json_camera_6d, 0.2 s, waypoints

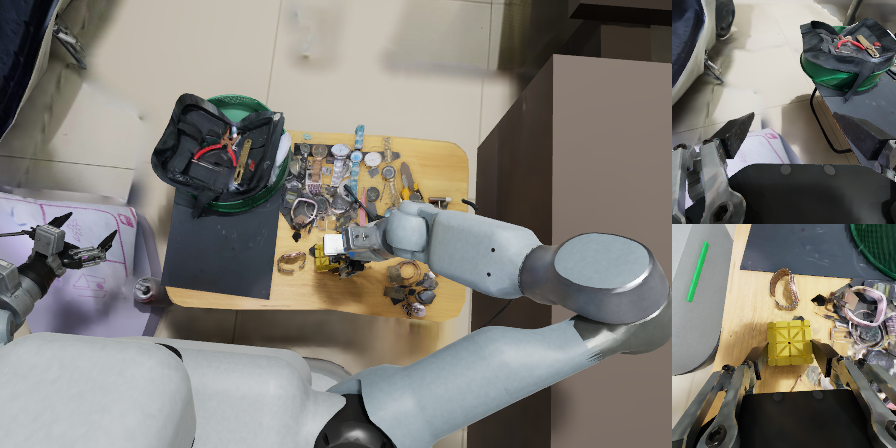R -13 72 1105, -49 21 85, -8 -98 19, 58. L -494 -5 1031, 29 -61 74, 93 35 -8, 101. Camera 1120, 0 -19 -98
{"right": {"position": [-0.013, 0.072, 1.105], "rotation": [-0.869, -0.022, -0.495, -0.083, -0.978, 0.190], "gripper": 0.058}, "left": {"position": [-0.494, -0.005, 1.031], "rotation": [0.210, -0.714, -0.668, 0.934, 0.349, -0.080], "gripper": 0.101}}

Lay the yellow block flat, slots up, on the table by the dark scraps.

{"right": {"position": [-0.014, 0.071, 1.107], "rotation": [-0.868, -0.013, -0.497, -0.092, -0.978, 0.186], "gripper": 0.076}, "left": {"position": [-0.494, -0.005, 1.031], "rotation": [0.210, -0.714, -0.668, 0.934, 0.349, -0.080], "gripper": 0.101}}
